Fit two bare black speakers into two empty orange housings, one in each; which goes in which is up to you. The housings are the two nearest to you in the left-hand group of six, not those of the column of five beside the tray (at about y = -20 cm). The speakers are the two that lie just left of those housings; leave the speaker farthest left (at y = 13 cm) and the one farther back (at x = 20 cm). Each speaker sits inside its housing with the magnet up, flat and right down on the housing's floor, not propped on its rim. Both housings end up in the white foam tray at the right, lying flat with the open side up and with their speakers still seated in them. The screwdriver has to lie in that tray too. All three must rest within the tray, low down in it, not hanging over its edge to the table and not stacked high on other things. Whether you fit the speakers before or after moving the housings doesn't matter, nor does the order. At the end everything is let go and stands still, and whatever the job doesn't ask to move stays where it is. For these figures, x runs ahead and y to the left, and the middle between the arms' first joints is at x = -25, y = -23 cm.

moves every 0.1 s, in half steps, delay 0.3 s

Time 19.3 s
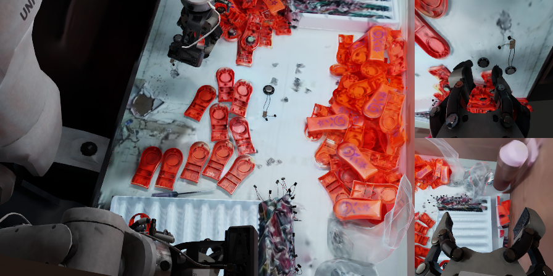C560 R516686292582557496495500400121e393682298 L495734441500600499408500538033e466616492

L498514502
L498514502
L498512502
L496510502
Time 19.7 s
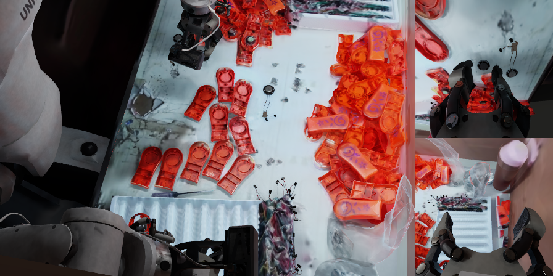C560 R516686292582557496495500400121e393682298 L495736441500600499408500538033e466617491

L498506502500498500494
L498504502500498500494
L498502502500500500488
L496502502500500500488
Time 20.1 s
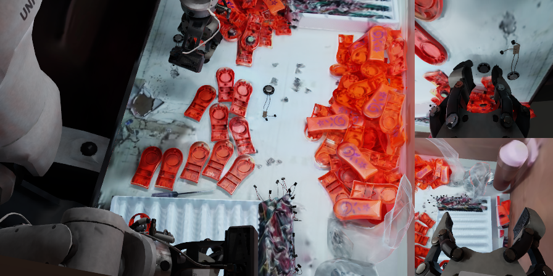C560 R516686292582557496495500400121e393682298 L495738441500600499407500538032e467618490

L496502502500500500488
L496502502500500500488
L496500502500500500494
L496500502500498500494
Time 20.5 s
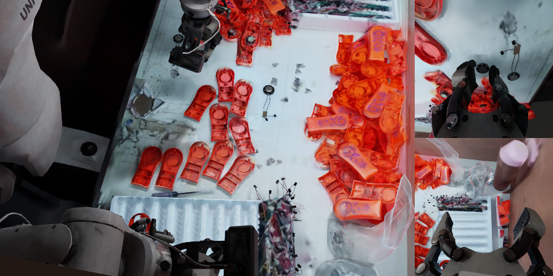C560 R516686292582557496495500400121e393682298 L496738441500600499407500538022e467618490

L498502502500498500494
L498502502500500500504
hold
hold
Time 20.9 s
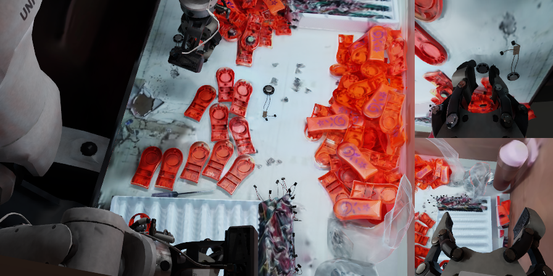C560 R516686292582557496495500400121e393682298 L495738441500600499407501538022e467618490

L498502504
L498502504
L498500502
hold
L498500504
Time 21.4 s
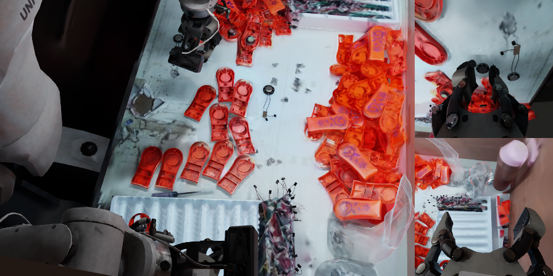C560 R516686292582557496495500400121e393682298 L495738441501600499408501538022e467618490

L498500504
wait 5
L500492500
L500482500
L505462484
L508448473500504500500
L517462433498510498500
L523484405498510498500
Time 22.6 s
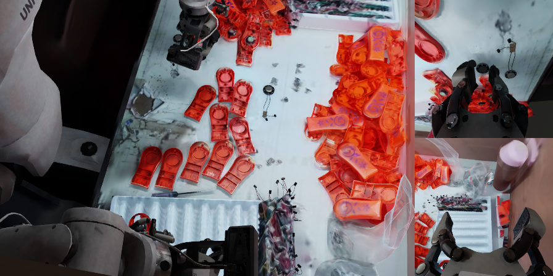C560 R516686292582557496495500400121e393682298 L494736442500600500407500538022e467617490

L520498397498510498500
L521504407498510498500
L514506425498508500500
L513504439498506498500
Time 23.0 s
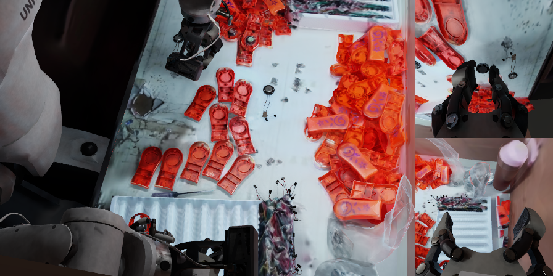C560 R516686292582557496495500400121e393682298 L496730428499600500410499543022e472617486

L509504461e514520477
L506502472e505518486
L503502486
L501500492
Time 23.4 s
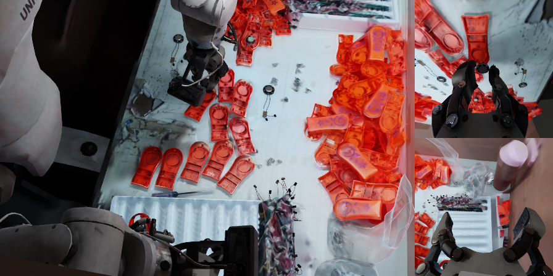C560 R516686292582557496495500400121e393682298 L499731415500600499412500547022e480620476

hold
hold
L502498496
L502498496
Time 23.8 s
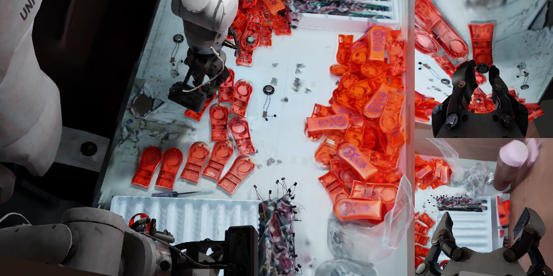C560 R516686292582557496495500400121e393682298 L499732413500600499412501548022e480622475

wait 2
L498506496500498500500
L496514494500494500500
L496522496
L500524498
L500518500
L498512500
L498506500500500500514
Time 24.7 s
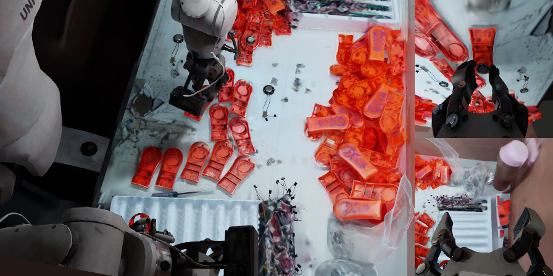C560 R516686292582557496495500400121e393682298 L499734412500600499411501545022e481624474

hold
hold
L500502500500500500493
L500502500500500500494
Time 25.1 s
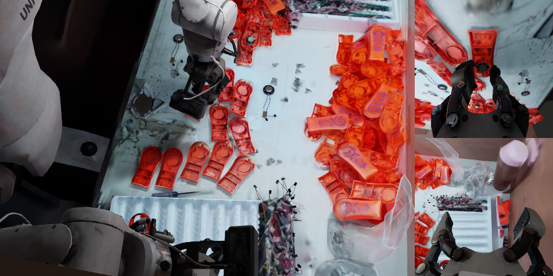C560 R516686292582557496495500400121e393682298 L499736412500600499411501545029e481625473

L500502500500500500495
hold
hold
hold
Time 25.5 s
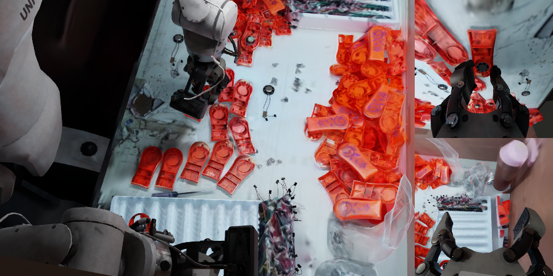C560 R516686292582557496495500400121e393682298 L499736412500600499411501545027e481625473

L498492502
L500482500
L495484486500500500517
L490490471500500500517
L481494452500502500510
